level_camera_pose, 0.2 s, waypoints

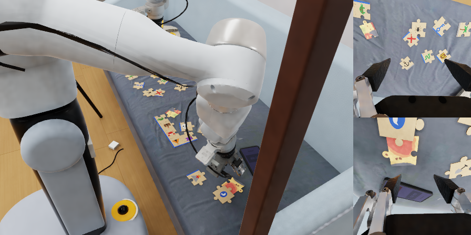R 184 785 654, 29 92 26, -67 0 75, 61. L -93 642 1177, 0 100 0, -56 0 83, 97. Camera 823, -1 64 77, 100 1 0
R546696414529592526433500575061 L477661544500600500444500583097

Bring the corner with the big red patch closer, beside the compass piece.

R547699409529593525435500576062
